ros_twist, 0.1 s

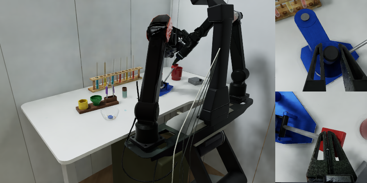R 389 -229 152, 54 26 -80, 42 -91 0, 0. L 362 -72 220, 82 -27 -50, -32 -95 0, 20. Camera -496 756 501, 73 -57 -39, -61 -79 0

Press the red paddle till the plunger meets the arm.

right_twist: {linear: {x: 0.009, y: -0.014, z: -0.017}, angular: {x: -0.01, y: -0.03, z: 0.01}}
right_gripper: {position: 0.000}
left_twist: {linear: {x: 0.000, y: 0.000, z: 0.000}, angular: {x: 0.00, y: 0.00, z: 0.00}}
left_gripper: {position: 0.020}
